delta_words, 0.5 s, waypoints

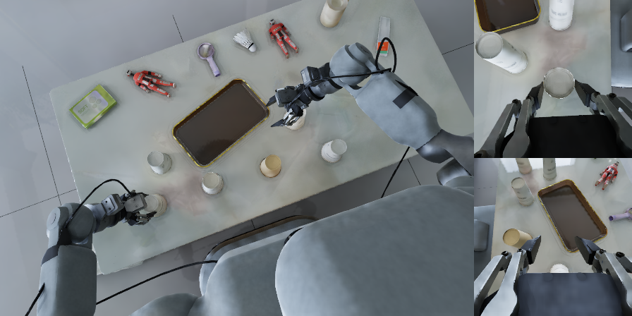R 104 1002 337, -56 82 -13, -24 0 97, 67. L -273 1091 73, 37 91 20, 47 0 -88, 57. Camera 1156, 0 98 20, 100 0 0

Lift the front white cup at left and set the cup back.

R right 0 tipaway 0 close 1 L left 7 up 25 near 2 tipaway 0 close 4
